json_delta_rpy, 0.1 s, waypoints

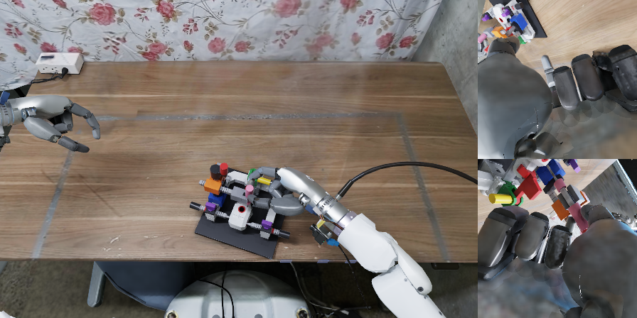R 393 -28 180, 4 87 -49, -100 4 0, 13, tips -47 -143 236, -47 -164 236, -18 -133 140, 0 -134 138, 15 -145 126. L 478 322 254, -37 -58 -73, 92 -14 -35, 39, tips -64 140 220, -65 188 221, -27 150 121, -12 153 121, 8 162 108. Camera 32 1 866, 55 -1 -84, -1 -100 0

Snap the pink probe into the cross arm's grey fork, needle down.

{"right": {"position": {"x": 1.5, "y": 4.9, "z": 1.5}, "rotation": {"roll": -0.9, "pitch": 0.5, "yaw": 0.0}, "grip": 0.00, "thumb": {"thumb_x": 0.0, "thumb_y": 0.1, "thumb_z": 0.0}, "index": {"index_x": 0.0, "index_y": 0.1, "index_z": 0.0}, "little": {"little_x": 0.0, "little_y": -0.1, "little_z": -0.1}}, "left": {"position": {"x": -0.2, "y": 0.1, "z": -0.4}, "rotation": {"roll": 0.0, "pitch": 0.0, "yaw": -0.1}, "grip": 0.42, "thumb": {"thumb_x": 0.3, "thumb_y": 1.2, "thumb_z": -0.3}, "middle": {"middle_x": 0.0, "middle_y": 0.1, "middle_z": -0.1}, "ring": {"ring_x": 0.0, "ring_y": -0.1, "ring_z": 0.1}}}
